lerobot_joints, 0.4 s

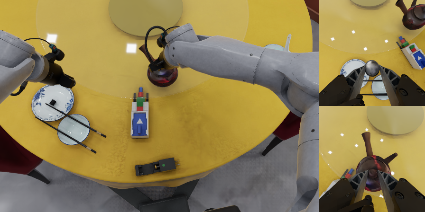R joints -10 -59 -12 -76 118 39 -34, 558 -82 121, 39 14 -91, 34 -94 0, 22. L joints -12 -43 36 -77 -84 45 -21, 522 245 165, 23 -20 -95, -64 -77 0, 34. Camera 104 19 856, 37 -7 -93, -19 -98 0
{"right_j1.pos": -10.4, "right_j2.pos": -59.1, "right_j3.pos": -11.7, "right_j4.pos": -76.5, "right_j5.pos": 117.6, "right_j6.pos": 39.3, "right_j7.pos": -34.0, "right_grip.pos": 27, "left_j1.pos": -12.3, "left_j2.pos": -43.2, "left_j3.pos": 36.4, "left_j4.pos": -76.9, "left_j5.pos": -83.5, "left_j6.pos": 45.0, "left_j7.pos": -21.4, "left_grip.pos": 41}

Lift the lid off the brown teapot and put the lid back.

{"right_j1.pos": -7.1, "right_j2.pos": -54.8, "right_j3.pos": -10.4, "right_j4.pos": -82.2, "right_j5.pos": 120.8, "right_j6.pos": 41.3, "right_j7.pos": -37.2, "right_grip.pos": 7, "left_j1.pos": -13.6, "left_j2.pos": -43.9, "left_j3.pos": 38.7, "left_j4.pos": -77.0, "left_j5.pos": -85.3, "left_j6.pos": 43.9, "left_j7.pos": -21.2, "left_grip.pos": 27}
